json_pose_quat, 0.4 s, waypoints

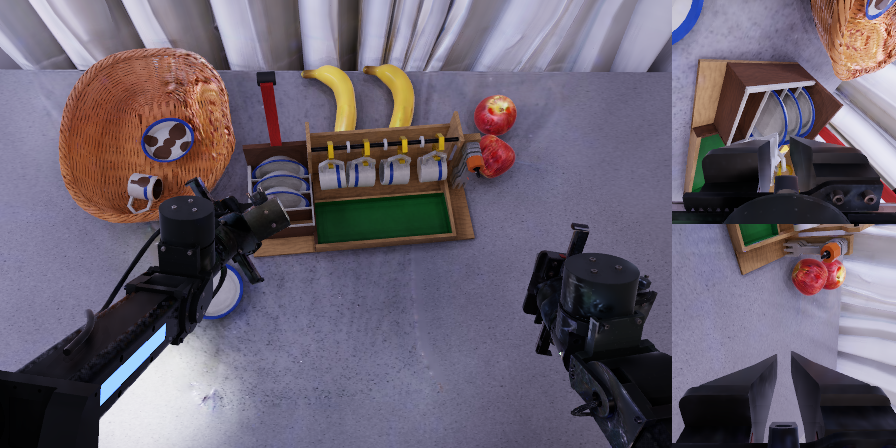R 343 -275 200, 71 -20 -68, 66 -16 74, 11. L 486 113 119, 72 -35 -60, 69 41 59, 11. Camera 156 18 804, 40 -5 -92, -9 -100 1
{"right": {"position": [0.343, -0.275, 0.200], "rotation": [0.324, 0.724, 0.560, 0.237], "gripper": 0.011}, "left": {"position": [0.486, 0.113, 0.119], "rotation": [0.437, 0.535, 0.718, 0.085], "gripper": 0.011}}

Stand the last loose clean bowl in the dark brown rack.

{"right": {"gripper": 0.010}, "left": {"position": [0.438, 0.176, 0.097], "rotation": [0.380, 0.382, 0.838, -0.092], "gripper": 0.010}}
